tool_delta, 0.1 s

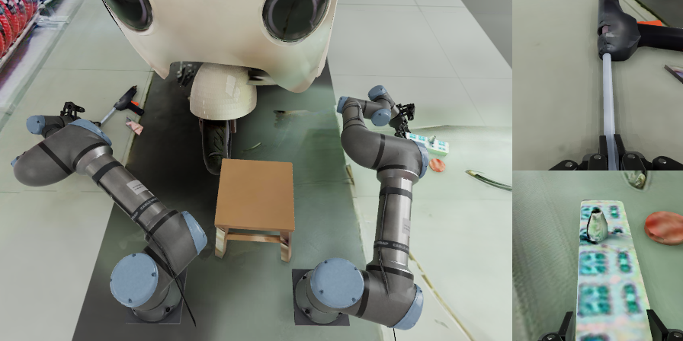R 761 1073 892, 69 67 -27, -36 0 -93, 67. L -759 1080 958, 27 71 65, 93 -1 -38, 10. Camera 1100, 2 84 54, 100 -2 0

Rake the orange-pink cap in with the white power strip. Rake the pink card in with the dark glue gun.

R499497498500500500520 L504499500502500498541
